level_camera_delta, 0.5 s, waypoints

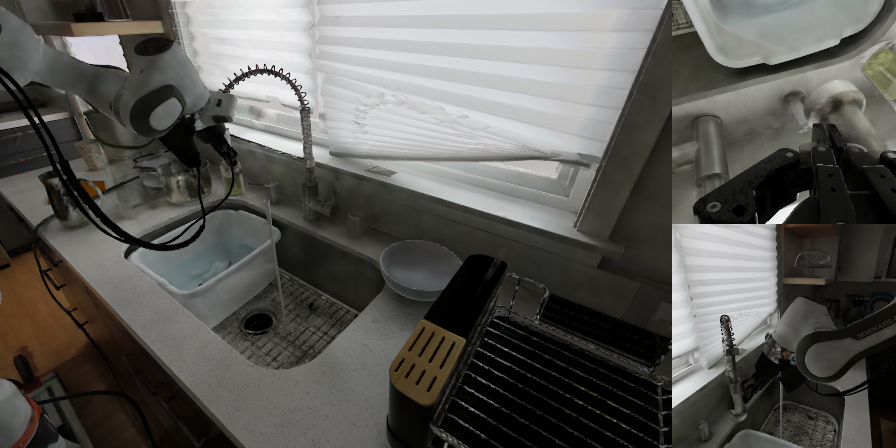R -285 330 861, 12 85 52, -68 -30 66, 1. Camera 543, -1 52 85, 100 1 0

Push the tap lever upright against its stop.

R500501497499500499499
